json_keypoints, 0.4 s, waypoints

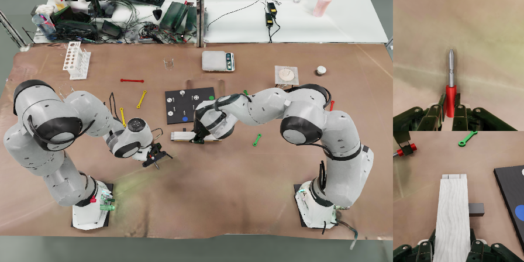R 312 58 14, -1 61 -79, 100 1 -1, 45. L 196 262 16, 0 0 -100, -56 83 0, 15. Camera -300 28 1286, 45 0 -89, 0 -100 0
{"right": {"points": [312.9, -15.4, 108.5, 279.4, 58.1, 13.9, 344.5, 58.5, 13.6]}, "left": {"points": [196.1, 261.8, 135.5, 186.1, 276.3, 15.6, 205.7, 247.5, 15.5]}}

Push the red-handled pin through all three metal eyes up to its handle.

{"right": {"points": [310.0, -17.1, 113.6, 297.7, 56.5, 18.9, 322.2, 56.4, 18.8]}, "left": {"points": [196.0, 261.9, 135.5, 190.1, 270.3, 15.5, 201.7, 253.5, 15.5]}}
